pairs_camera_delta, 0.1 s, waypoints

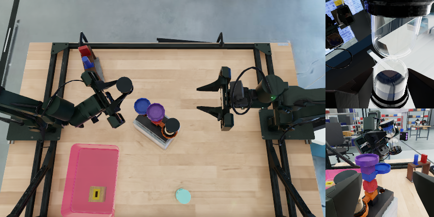R 114 -30 693, -100 -1 8, 4 -95 31, 54. L -116 -64 678, 85 -51 -17, -52 -85 -5, 35. Camera 932, -1 -31 -95

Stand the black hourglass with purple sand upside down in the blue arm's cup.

R: position x=+0 y=+0 z=+0 rotation rx=+0.1 ry=+0.2 rz=+0.3 grip=+1 | L: position x=+30 y=+22 z=+2 rotation rx=-18.4 ry=+9.0 rz=+6.4 grip=-35
